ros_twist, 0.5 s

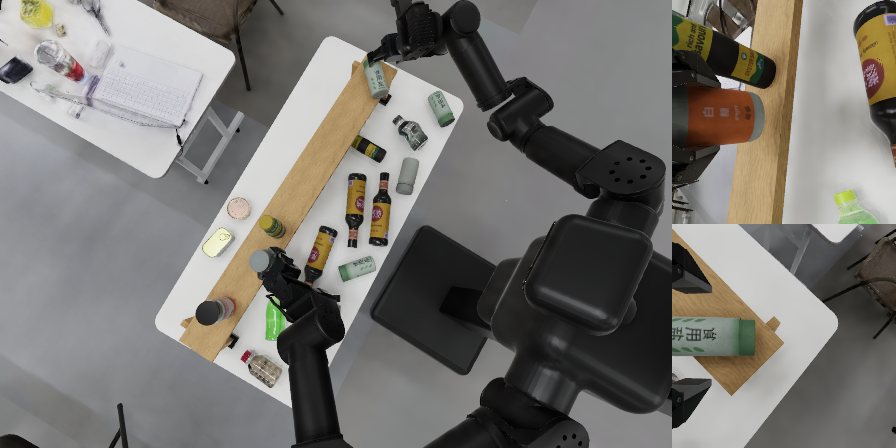R 586 -421 233, 34 -7 -94, -68 -70 -20, 80. L 568 240 224, 66 -14 -73, 4 99 -15, 52. Camera 397 176 1124, 7 -12 -99, -86 -51 0

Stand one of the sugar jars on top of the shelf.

right_twist: {linear: {x: 0.001, y: 0.003, z: 0.000}, angular: {x: 0.01, y: 0.00, z: 0.00}}
right_gripper: {position: 0.079}
left_twist: {linear: {x: 0.065, y: 0.000, z: -0.024}, angular: {x: 0.21, y: -0.09, z: -0.24}}
left_gripper: {position: 0.032}
